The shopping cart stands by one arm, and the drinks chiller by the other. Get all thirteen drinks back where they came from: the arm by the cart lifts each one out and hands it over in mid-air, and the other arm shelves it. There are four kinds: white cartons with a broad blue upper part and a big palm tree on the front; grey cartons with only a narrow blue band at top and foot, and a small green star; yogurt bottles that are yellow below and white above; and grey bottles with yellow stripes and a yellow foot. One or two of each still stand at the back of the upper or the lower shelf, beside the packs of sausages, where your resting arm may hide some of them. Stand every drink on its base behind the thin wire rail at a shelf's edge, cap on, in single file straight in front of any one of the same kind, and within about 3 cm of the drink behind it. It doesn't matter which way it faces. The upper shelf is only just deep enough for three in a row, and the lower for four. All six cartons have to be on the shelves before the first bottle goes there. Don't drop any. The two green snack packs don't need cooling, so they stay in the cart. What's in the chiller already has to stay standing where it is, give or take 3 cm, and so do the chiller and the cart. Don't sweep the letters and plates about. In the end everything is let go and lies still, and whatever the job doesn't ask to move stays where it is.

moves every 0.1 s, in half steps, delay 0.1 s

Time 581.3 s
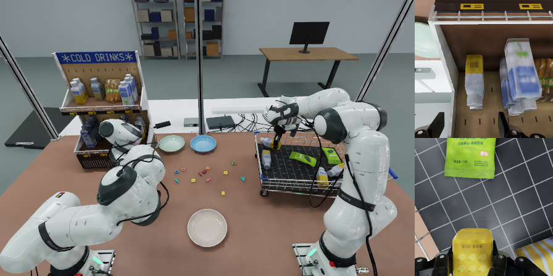C538 R616707500501600500449500414046e624591390 L392670498494557582400496496072e447626341

R375298446501482554490 L590436380495542490500
R345332432503476564490 L623446404500560490500
R335366428504472570490 L640450421506570490500
R334394426508472573490 L654450434513576485500
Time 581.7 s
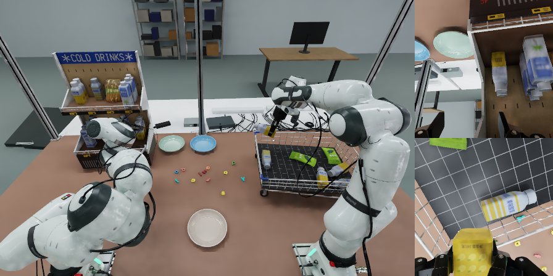C538 R597679494475597500457489411046e628583378 L407658483514556582402498518072e442618322

R336412424510472573490 L659446440517578479500e444438451
R338414424512476573490 L661442440513580475507e441428473
R340408422516478573490 L661440440509580474507
R340402424518480573490 L661436440503582476507
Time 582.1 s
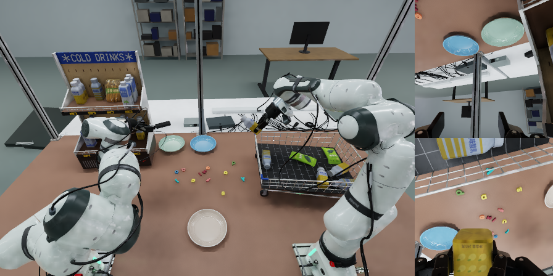C538 R570667484441581498475479405046e629581371 L431651476549548573417501555076e437612316

R340398424522482573490 L665432444501582480500
R340404424524484573490 L667430448499582488500
R340412424524486573490 L663432450496582494500
R340432426526490571490 L659432452498580498500
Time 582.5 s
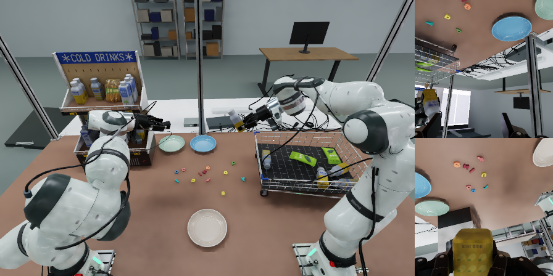C538 R544655474415553497492481402046e629579366 L456643468577542548446504584079e431603320

R341446428526492571490 L657434454502580498500
R349462434527496567490 L646444455504570496500
R355474445525496563490 L638454457506562496500
R377482468520498549490 L608474463502546498500
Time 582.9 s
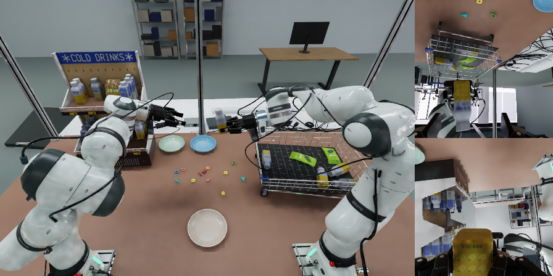C538 R518648462402520497501492400046e625579366 L481634463590539518480501598079e425595331

R397484487514500539490 L584490468500532500500
R430482506509502524490 L549502474498520502500
R453474518507502516490 L525508477496512504500
R473468523505502512490 L509508478494508506500
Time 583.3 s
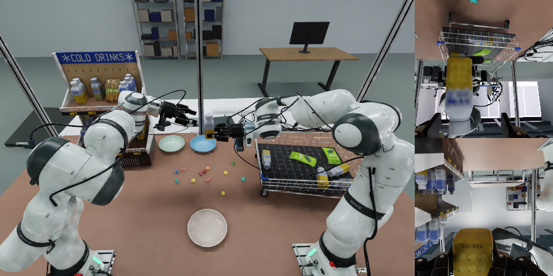C538 R503650456400505496503497400046e620582371 L494631462593536507494497600079e423594338

R485466523505504510490 L501504480494506504500
R489470519505504510490 L499504482494506504500
R491474518505504510490 L499504482494506504500
R491476516505504510490 L499504482494506504500
